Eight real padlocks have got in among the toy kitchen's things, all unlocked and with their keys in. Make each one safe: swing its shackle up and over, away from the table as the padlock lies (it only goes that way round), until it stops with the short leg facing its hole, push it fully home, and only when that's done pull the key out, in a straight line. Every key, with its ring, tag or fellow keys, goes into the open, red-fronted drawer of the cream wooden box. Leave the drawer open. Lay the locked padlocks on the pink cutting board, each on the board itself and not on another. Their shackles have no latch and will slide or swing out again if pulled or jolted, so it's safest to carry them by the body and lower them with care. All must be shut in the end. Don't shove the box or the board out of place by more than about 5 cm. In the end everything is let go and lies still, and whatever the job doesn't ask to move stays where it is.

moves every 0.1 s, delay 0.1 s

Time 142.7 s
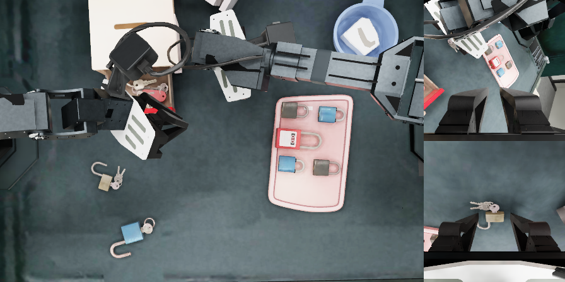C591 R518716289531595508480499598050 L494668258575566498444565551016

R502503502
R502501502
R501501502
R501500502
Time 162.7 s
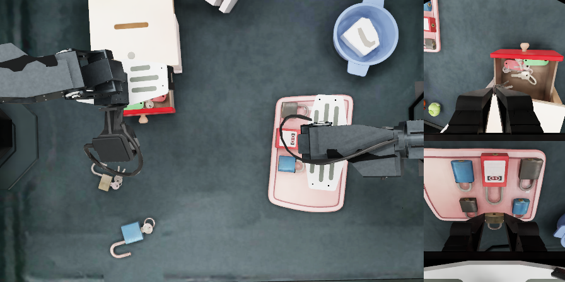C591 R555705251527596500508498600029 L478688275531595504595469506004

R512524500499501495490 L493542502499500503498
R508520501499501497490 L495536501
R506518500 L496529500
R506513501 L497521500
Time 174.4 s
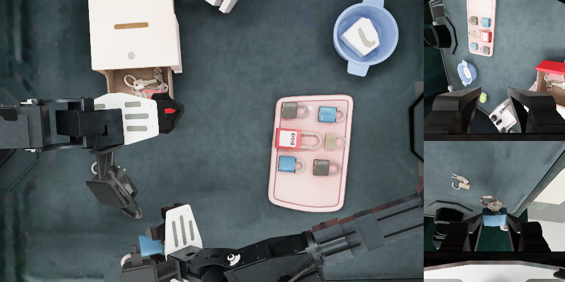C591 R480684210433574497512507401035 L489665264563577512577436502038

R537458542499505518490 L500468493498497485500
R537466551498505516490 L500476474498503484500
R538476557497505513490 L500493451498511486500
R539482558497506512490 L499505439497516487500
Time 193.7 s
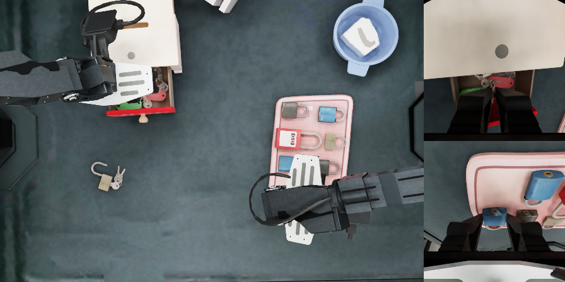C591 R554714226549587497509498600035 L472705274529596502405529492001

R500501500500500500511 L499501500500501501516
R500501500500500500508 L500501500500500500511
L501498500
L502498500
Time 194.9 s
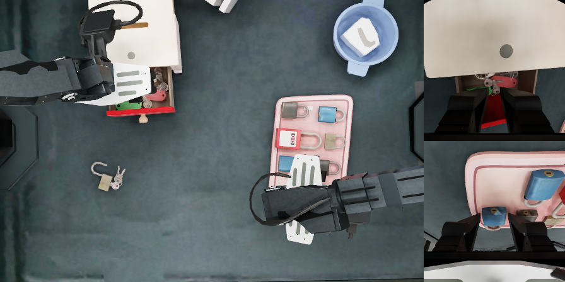C591 R554715226549587498508498600044 L471704274528596502404528493016

R491476505503507507500 L502463491505520502500
R485471508504510511500 L499468483508533503500
R479472514506515517500 L497480473511549504500
R474475518507520521500 L495490469512559505500
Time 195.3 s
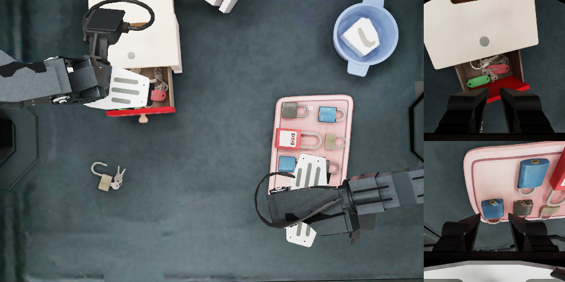C591 R551708227540592498520494598044 L470693269524597500407522530016

R470477524507525524500 L494497469512563505500
R469479528507527525500 L493500469512564505500
R468479528505528526500 L492503470511564504500
R468477529504528527500 L491505470511564505500
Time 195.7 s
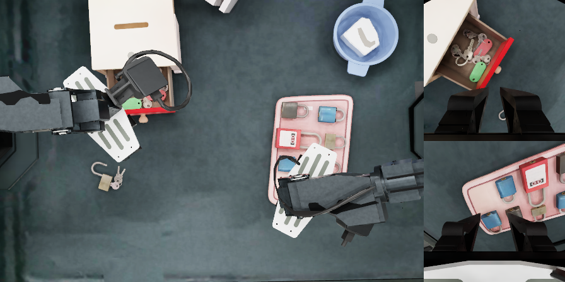C591 R541702234511599497551497586044 L467693257516599499460508591016

R469475530502528527500 L489507472510564506500
R470472530501527528500 L487509472509564507500
R472469530499527528500 L485511474509564508500
R473467529497526528500 L484511475508564507500
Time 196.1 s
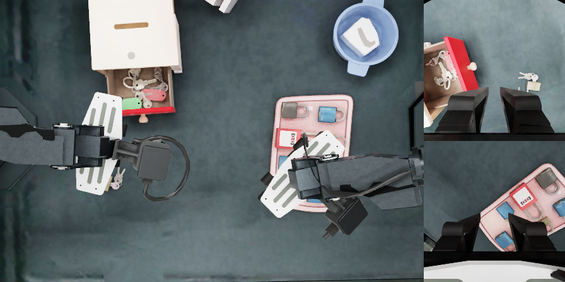C591 R533695241483598498573514567044 L463695249511599501530496595016

R475464528495524527500 L483511476507564508500
R478462528494523527500 L483511476507564509500
R483464525494520524500 L482511477507564509500
R486467521494517521500 L481511478507564509500
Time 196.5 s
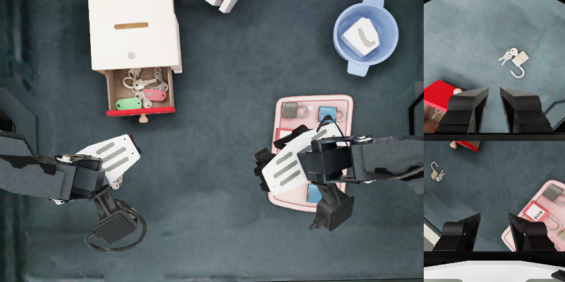C591 R525685248453588501580542543044 L458697241504600505591494541016

R490474517496512516500 L480510480506564510500
R492479514497508512500 L480510481505564511500
R495487511498505507500 L480509482505563511500
R497492509499504504500 L479509482505564512500
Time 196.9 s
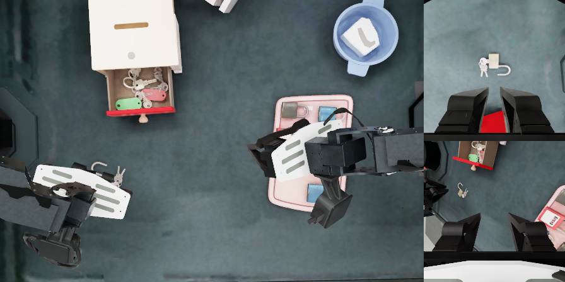C591 R522678252439580502576557530044 L453700235500599511591504460016

R498494507500503502500 L478509483505564513500
R498494506 L477509485506564513500
R498494506 L478508487505561513500
R498494506 L479508489506559514500
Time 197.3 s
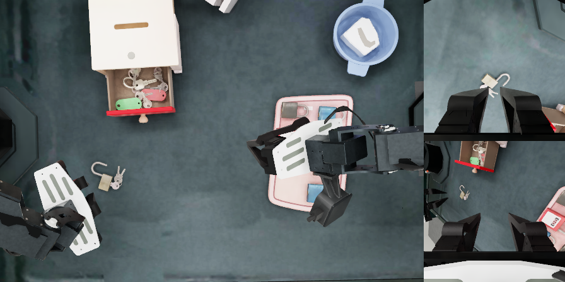C591 R522677252439579503576558529044 L447702228499598518522518404016

R498494505 L483507493505544512500
R498494504 L486506496504530509500
R498496502 L491505499503515505500
R498497501 L494504500502506503500
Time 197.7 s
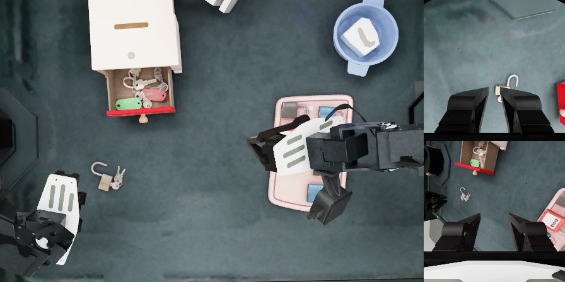C591 R522677253438579504576559528044 L444703226498598522479521404016

R498497500 L495503501502502503500
R499499500 L496503501501501503500
L496503500
L496503501
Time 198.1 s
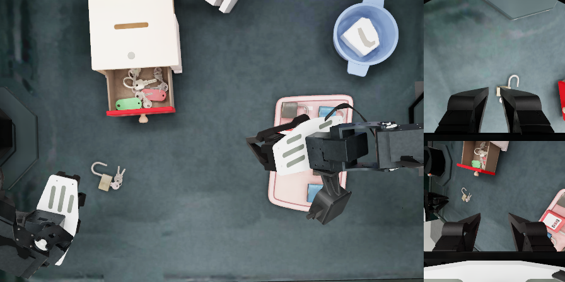C591 R522676254438578504576559528044 L443703226498597522476521405016

L497502501
L498501501
hold
hold
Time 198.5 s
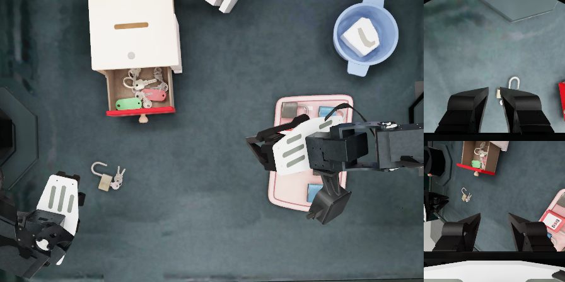C591 R522676254438578504576559528044 L443704226497597523476521405016

hold
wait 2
L506502501500500504535
L512503501500500508535
L526508504496498514522
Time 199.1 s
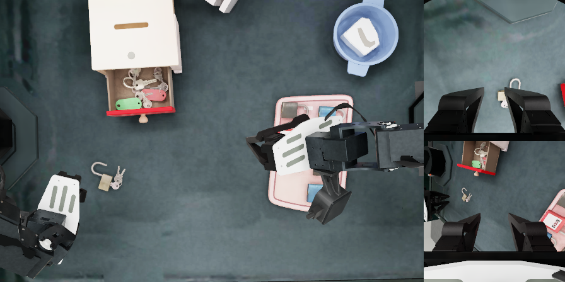C591 R522676254438578504576559528044 L443705227491597524473521406047

L537512507492498520505
L533517510492497517500
L525520509492496513500
L511518504495498506500
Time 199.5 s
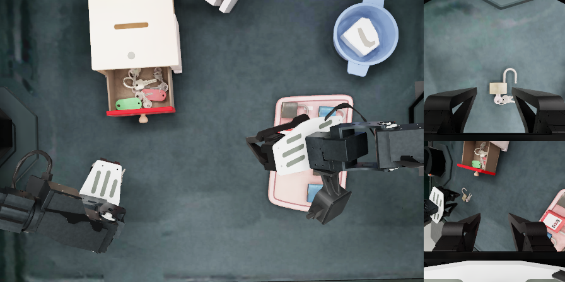C591 R522676254438578504576559528044 L452711230472595516471507405051

L504515501497498501500
L501512500
L499511501
L499507501
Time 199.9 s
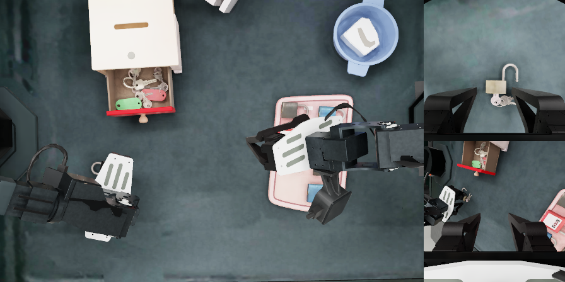C591 R522676254438578504576559528044 L453716231469594512472503404051

L500504501
L500504501
L500503501
L500503501
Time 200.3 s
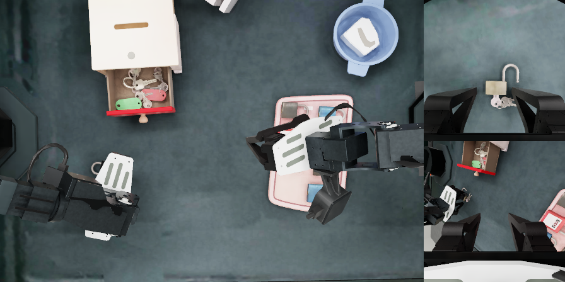C591 R522676254438578504576559528044 L453717231469594512471503404051

L500503500
L500503501
L500503501
L500503500
L500503501
L500503501
L500503501
L500503500
L500503501
L500503501
R501497500499501502494 L500501501500499500460
R501493501498502503494 L500499501500499500460
R503486503497504506500 L501499503501500499463
R505482505496505508500 L501500503501500499472
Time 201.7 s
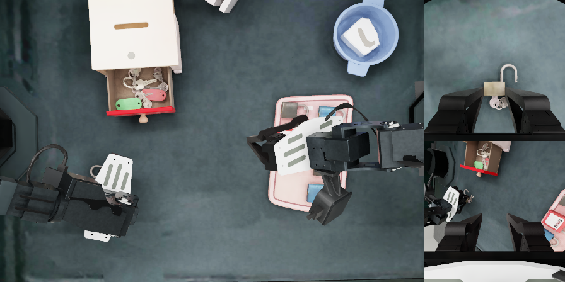C591 R522674254436576504574562526039 L453717230468594511471501404029

R506478506495507511500 L501500503501500499472
R507476508493508513500 L501500503501500499473
R504477508493508514500 L501495503
R501481508493507513500 L502489503
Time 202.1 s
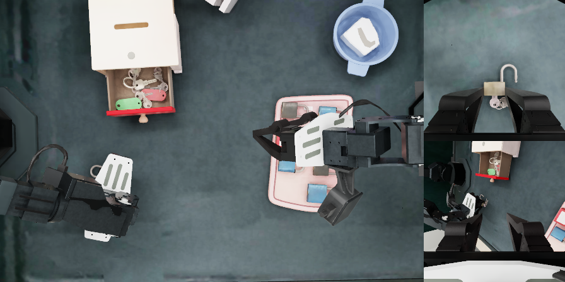C591 R523665256426567504567573514039 L453717230468594511471502404029

R497488507495505510500 L504477501501497499490
R494494505496504508500 L507464498500494497490
R493501504497503504500 L515460496498482491490
R493505502 L522461494497471487490
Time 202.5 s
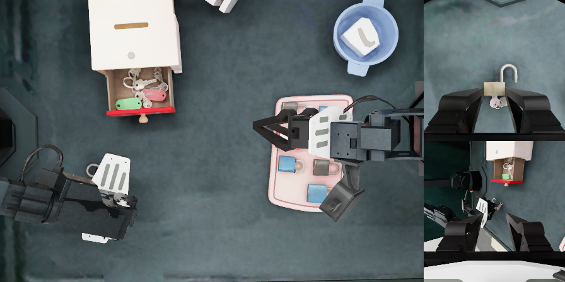C591 R521660258418556505557582505039 L453709231469594511478504402029

R496508501 L531468495495456483490
R497506501 L538473494493447481490
R498504501 L543479496491442481490
R499503500 L545480498489441482490
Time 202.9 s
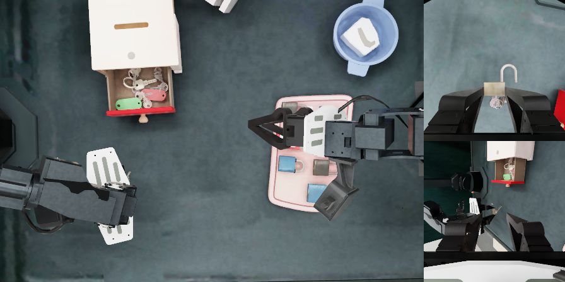C591 R520661258418557505557582504039 L463702230486599493539499408029

R499503500 L547479502487441483490
R499502500 L547478505485441485490
R500502500 L546477510483441486490
L546475513481441487490
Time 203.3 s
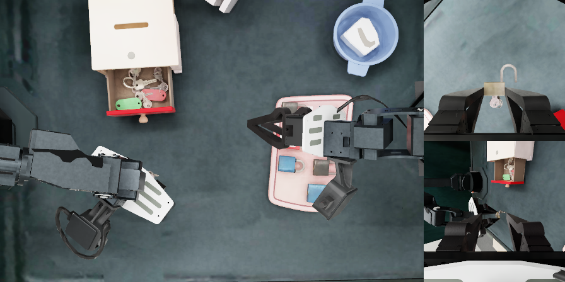C591 R520661258418557505557582504039 L476698232510597480585481451029

L544473519478442488490
L542470522477443488490
L541467528474443488490
L539464532473444488490
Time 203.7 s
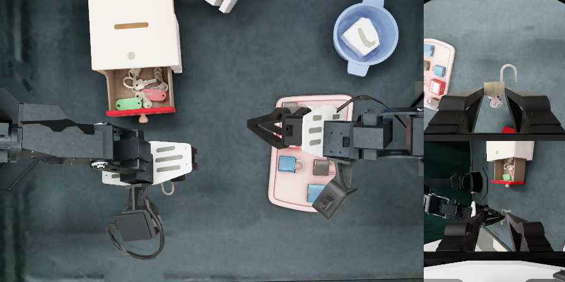C591 R520661258418557505557582504039 L490691238539589475591467525029

L536462538470445487490
L533460541469446486490
L529459543469449485490
L525459543470453485490
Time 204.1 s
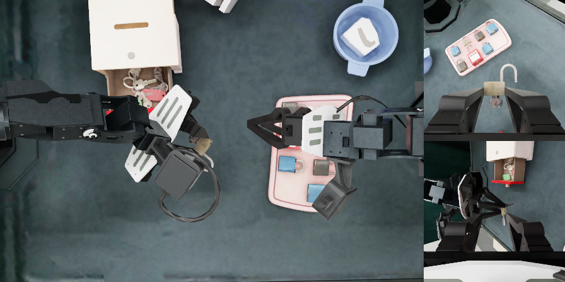C591 R520661258418557505557582504039 L502680253568572484540482590029

L517467535477466487490
L511472526484477489490
L506480514492488493490
L503485506496494495490
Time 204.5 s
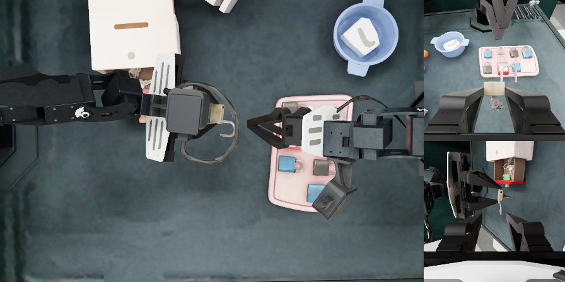C591 R520661258418557505557582504039 L506674262578562493510499600029

L502488503499497496490
L502487503499498496490
L502488503500498496490
L502488503500498497490
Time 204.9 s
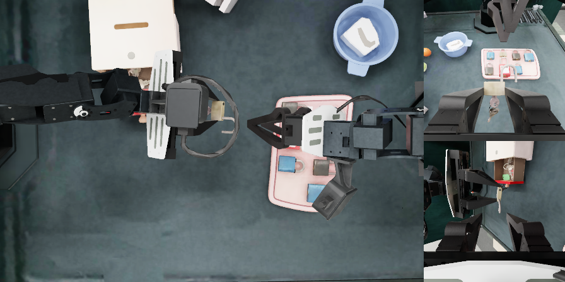C591 R520662258418557505557582504039 L506673262579561494507500600029

L502491502
L502493501
L502494501
L502495500
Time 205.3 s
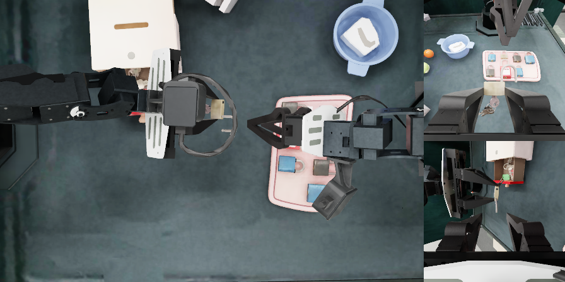C591 R520662258418557505557582504039 L506672263580560495506500600029

L502497500
L501498500
hold
hold
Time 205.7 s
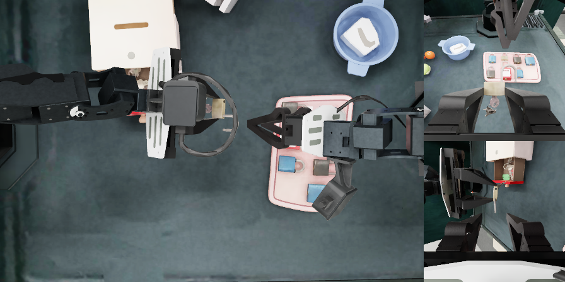C591 R520662258418557505557582504039 L506671263580560496505500600029

hold
hold
R492505501497502501494
R484510502494504502494
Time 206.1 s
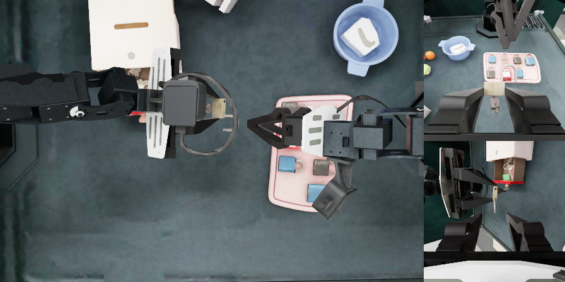C591 R519662258418557505557582503037 L507671263580560496505500600029

R479512503493505502489
R478510503493506502489
R483505503495504502489
R487499503498501502489
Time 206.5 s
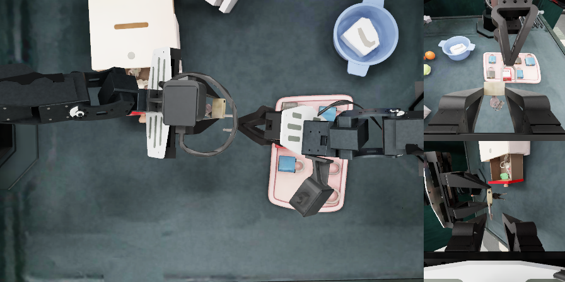C591 R514668258418557505557582492023 L507671263580559496505500600029

R492496503500500502489
R495495503500501502491
R496495502500501501493
R497496502499502501495
